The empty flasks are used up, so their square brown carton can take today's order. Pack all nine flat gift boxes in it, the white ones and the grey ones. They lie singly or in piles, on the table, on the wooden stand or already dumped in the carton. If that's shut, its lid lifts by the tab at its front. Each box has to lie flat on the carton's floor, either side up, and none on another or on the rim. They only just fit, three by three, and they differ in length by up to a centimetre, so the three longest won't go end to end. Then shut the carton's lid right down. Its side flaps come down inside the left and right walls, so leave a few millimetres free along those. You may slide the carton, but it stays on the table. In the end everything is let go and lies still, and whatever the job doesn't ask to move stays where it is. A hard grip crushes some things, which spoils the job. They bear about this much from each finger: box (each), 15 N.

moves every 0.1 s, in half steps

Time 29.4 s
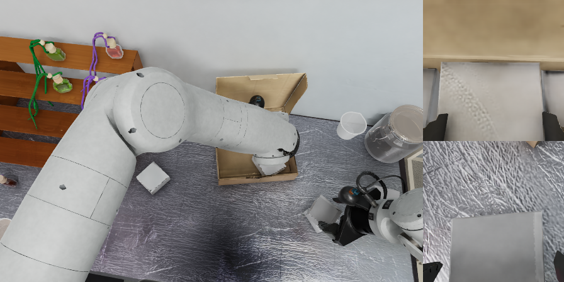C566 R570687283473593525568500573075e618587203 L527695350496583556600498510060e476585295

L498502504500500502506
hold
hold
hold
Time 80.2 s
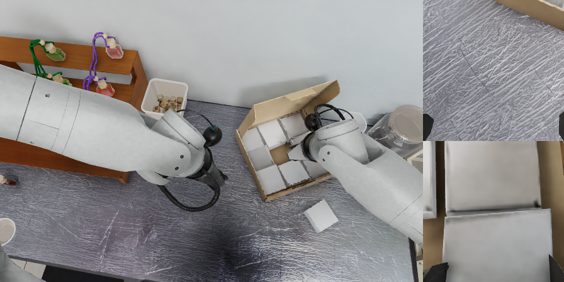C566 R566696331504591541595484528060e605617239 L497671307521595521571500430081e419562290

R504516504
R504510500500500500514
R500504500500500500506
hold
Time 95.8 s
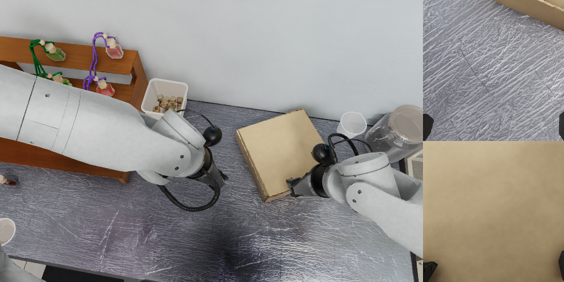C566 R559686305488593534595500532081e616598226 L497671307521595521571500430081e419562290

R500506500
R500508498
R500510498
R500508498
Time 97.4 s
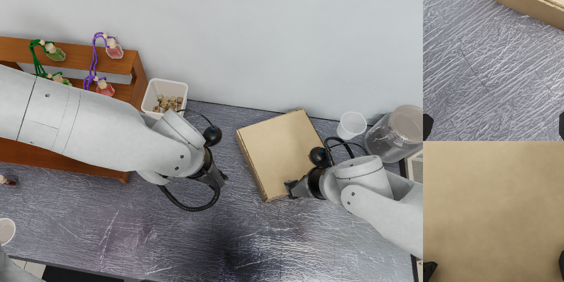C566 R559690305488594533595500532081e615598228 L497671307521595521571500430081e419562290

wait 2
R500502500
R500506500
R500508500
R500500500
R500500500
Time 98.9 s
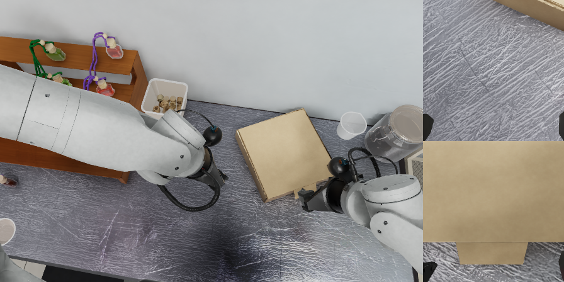C566 R563676295487590541595499532081e618590210 L497671307521595521571500430081e419562290

R512464447512500505500
R507478462506500504500
R501490484
R498498494
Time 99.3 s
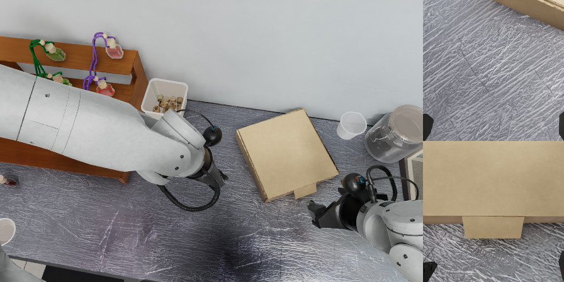C566 R565672289485588545595500532081e617585198 L497671307521595521571500430081e419562290

hold
hold
hold
hold
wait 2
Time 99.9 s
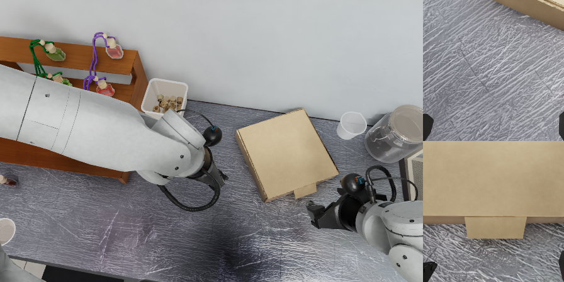C566 R564672289484588545595500532081e617585198 L497671307521595521571500430081e419562290

hold
hold
hold
hold
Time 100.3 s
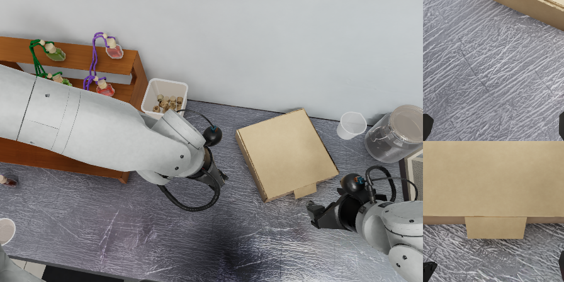C566 R564672289484588545595500532081e617585198 L497671307521595521571500430081e419562290

hold
hold
hold
hold
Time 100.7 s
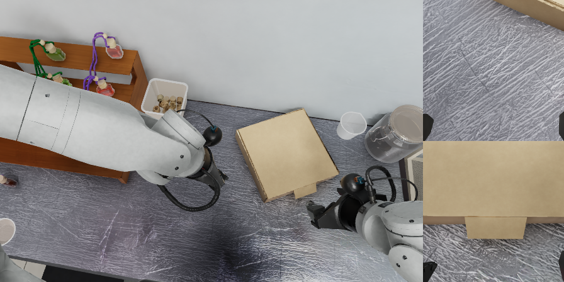C566 R564672289484588545595500532081e617585198 L497671307521595521571500430081e419562290

hold
hold
hold
hold
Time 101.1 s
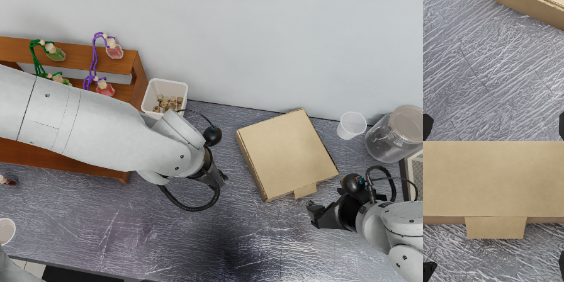C566 R564672289484588545595500532081e617585198 L497671307521595521571500430081e419562290

done
